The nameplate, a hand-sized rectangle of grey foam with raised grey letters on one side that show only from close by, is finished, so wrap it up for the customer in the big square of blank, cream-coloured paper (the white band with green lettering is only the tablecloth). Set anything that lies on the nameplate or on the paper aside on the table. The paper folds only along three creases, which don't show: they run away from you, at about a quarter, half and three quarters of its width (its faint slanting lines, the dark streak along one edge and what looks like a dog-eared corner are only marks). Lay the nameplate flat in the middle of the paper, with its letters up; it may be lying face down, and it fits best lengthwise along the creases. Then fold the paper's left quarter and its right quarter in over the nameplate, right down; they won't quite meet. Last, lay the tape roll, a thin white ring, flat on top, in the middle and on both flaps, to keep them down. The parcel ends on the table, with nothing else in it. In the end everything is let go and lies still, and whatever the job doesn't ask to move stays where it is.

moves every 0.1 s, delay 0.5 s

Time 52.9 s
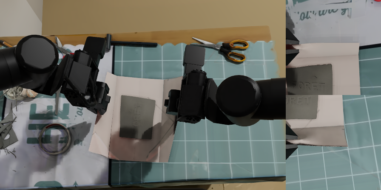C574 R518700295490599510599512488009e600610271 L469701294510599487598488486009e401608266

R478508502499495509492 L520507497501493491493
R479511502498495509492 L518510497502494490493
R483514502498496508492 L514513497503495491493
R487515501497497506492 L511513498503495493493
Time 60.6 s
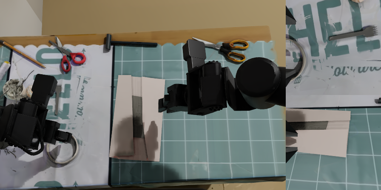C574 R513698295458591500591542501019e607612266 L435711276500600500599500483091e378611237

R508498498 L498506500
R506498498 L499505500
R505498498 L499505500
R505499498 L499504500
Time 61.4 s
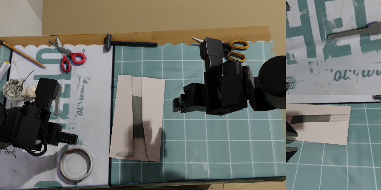C574 R520695294458591500591542501019e612609261 L435716276500600500598500483107e379612239

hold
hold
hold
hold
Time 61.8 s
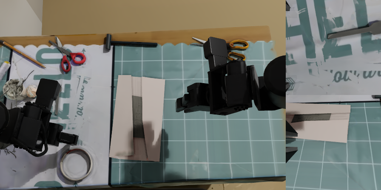C574 R522695294458591500591542500019e614608260 L435717276500600500598500483107e380613239

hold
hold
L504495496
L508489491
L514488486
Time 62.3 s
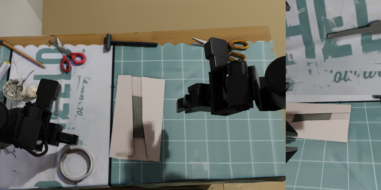C574 R522695294458591500591542501019e614608259 L435717276500600500598500483107e380613239

L516491486
L516495483
L516497481
L516499480
L516500481
L510500488
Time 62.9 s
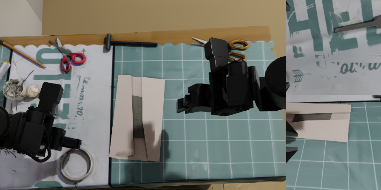C574 R522695294458591500591542501019e614608259 L439714272500600501599500483107e379613238

L509502490
L510503490
L510503487
L506501492
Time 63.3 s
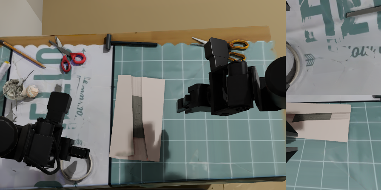C574 R522695294458591500591542501019e614608259 L444713266500600501599500484107e379614238

L505503495
L504504496
L504504495
L504504496
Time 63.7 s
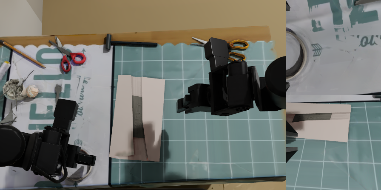C574 R522695294458591500591542501019e614608259 L448714262500600501599500483107e380615239

L503503496
L503503496
L503503496
L503503496
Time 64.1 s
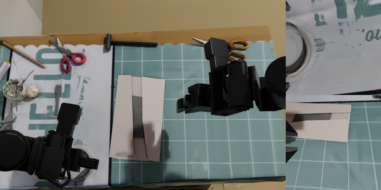C574 R522695294458591500591542501019e614608259 L450716260500600500599500483107e380616240

L502501498
L502500499
hold
hold
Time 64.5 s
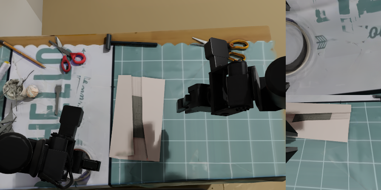C574 R522695294458591500591542501019e614608259 L451717259500600500599500483107e381617240

hold
L501499499500500500463
L500499499500500500463
L500499499500500500472
L500500500500500500484
L500500500500500500484
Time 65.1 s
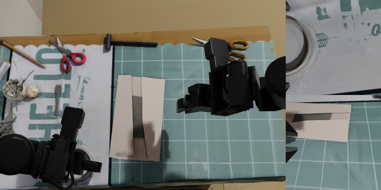C574 R522695294458591500591542501019e614608259 L451718259500600500599500483107e381618241

L500500500500500500484
L500490500
L500480500
L500475503
